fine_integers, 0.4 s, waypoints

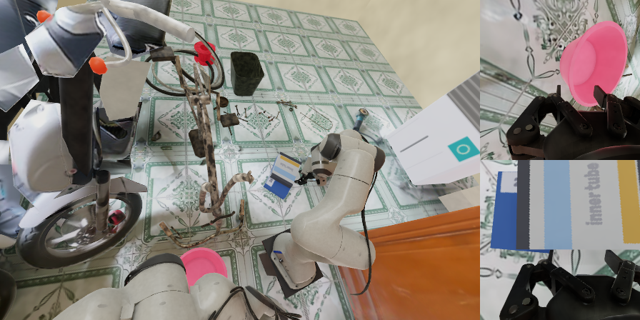R 363 -795 74, 31 24 -92, 63 -78 1, 88. L -120 -71 197, 46 22 -86, 77 38 51, 61. Camera 80 1 1229, 39 -34 -86, -38 -91 18
36302,-79450,7357,-27932,-9873,-5688,8760,-12040,-7056,19668,14753,23641,6490,6055

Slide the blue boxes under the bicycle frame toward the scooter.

43200,-75859,5991,-26418,-12339,-5687,8725,-12043,-7080,19662,14758,23653,6487,6046
